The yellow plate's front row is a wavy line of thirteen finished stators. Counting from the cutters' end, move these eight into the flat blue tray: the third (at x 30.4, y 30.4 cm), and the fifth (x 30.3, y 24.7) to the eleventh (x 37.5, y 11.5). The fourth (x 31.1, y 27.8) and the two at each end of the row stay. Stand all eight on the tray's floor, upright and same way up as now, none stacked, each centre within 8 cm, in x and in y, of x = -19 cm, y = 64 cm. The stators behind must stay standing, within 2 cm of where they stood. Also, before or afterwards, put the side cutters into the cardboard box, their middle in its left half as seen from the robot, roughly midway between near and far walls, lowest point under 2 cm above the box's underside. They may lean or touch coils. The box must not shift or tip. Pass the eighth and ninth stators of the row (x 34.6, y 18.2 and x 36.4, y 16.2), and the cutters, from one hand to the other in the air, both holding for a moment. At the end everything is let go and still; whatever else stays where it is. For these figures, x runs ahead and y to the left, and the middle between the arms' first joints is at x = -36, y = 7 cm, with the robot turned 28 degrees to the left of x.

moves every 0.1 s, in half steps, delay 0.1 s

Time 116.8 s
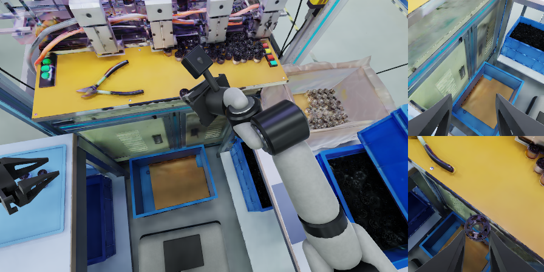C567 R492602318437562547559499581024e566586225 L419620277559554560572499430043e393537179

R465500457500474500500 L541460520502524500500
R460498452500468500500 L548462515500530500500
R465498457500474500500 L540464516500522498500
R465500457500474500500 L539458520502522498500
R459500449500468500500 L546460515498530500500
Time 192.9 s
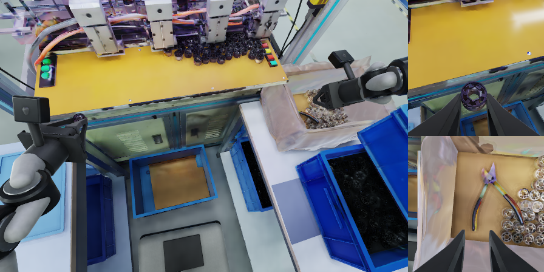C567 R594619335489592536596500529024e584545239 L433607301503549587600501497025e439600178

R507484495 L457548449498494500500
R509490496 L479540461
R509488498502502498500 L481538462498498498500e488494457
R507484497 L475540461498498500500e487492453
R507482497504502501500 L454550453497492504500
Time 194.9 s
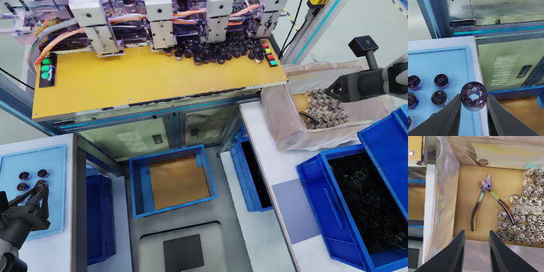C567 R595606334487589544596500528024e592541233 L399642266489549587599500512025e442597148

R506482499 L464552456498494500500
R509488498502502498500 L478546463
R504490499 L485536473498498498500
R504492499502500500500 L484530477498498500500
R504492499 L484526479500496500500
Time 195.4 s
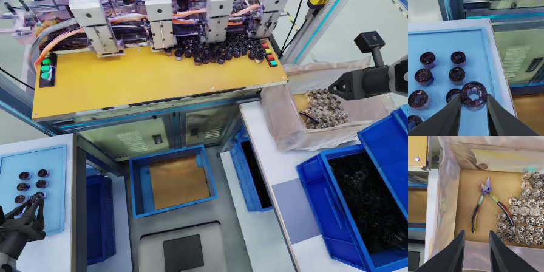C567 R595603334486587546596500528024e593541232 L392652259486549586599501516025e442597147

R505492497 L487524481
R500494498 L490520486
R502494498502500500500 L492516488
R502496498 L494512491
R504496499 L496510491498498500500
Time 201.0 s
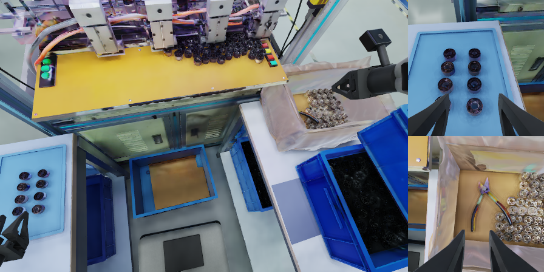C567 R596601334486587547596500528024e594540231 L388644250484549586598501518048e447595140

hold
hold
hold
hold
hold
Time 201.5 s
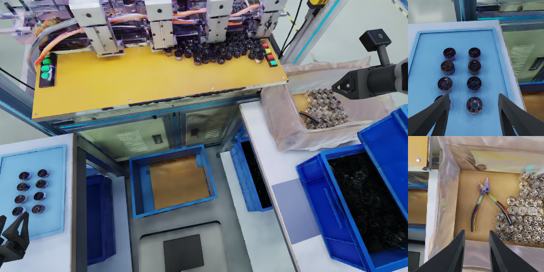C567 R596601334486587547596500528024e594540231 L388644250484549585598501518048e447595140

hold
hold
hold
hold
hold
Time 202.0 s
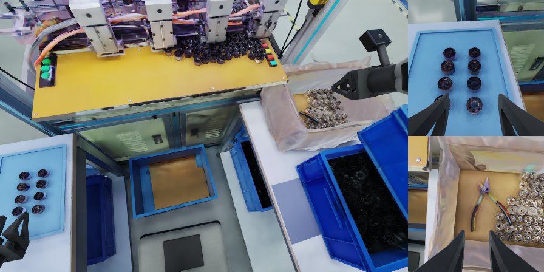C567 R596601334486587547596500528024e594540231 L388644250484549585598501518048e447595140

done
